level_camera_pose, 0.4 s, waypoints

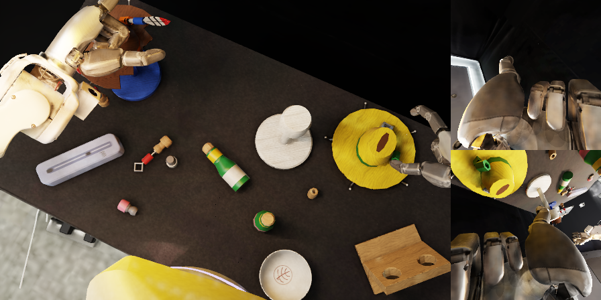R 367 768 188, -43 84 32, -43 13 -89, 95, tips -56 -42 196, -60 -154 199, -22 -78 100, -2 -81 93, 16 -87 81. L -113 559 320, 95 26 15, -15 0 99, 97, tips -57 45 191, -61 161 196, -20 79 100, 0 81 94, 18 85 83. Camera 955, 0 98 22, 100 0 0
R592692297457584532457513411095t500500500i500500500m500500500r500500500l500500500 L472640330595526515485500599097t500500500i500500500m500500500r500500500l500500500

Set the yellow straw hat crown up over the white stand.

R594712302493600504484503401095
